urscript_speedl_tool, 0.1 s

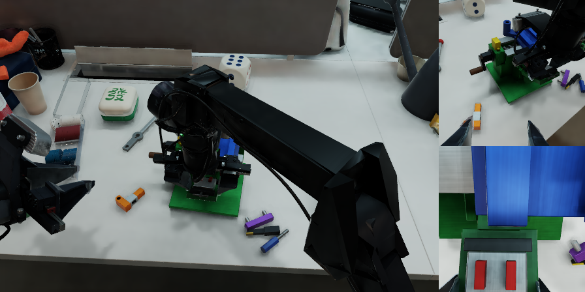R -29 523 376, 2 99 10, 99 0 -16, 56. L -207 392 299, 60 43 67, 77 -8 -64, 43. Camera 616, 0 73 68, 100 0 0

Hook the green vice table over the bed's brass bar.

speedl(in_tool([-0.019, 0.005, 0.031, 0.01, 0.47, -0.02]), a=5) # right
rq_move(212) # right
speedl(in_tool([0.000, 0.000, 0.000, 0.00, 0.00, 0.00]), a=5) # left
rq_move(133) # left
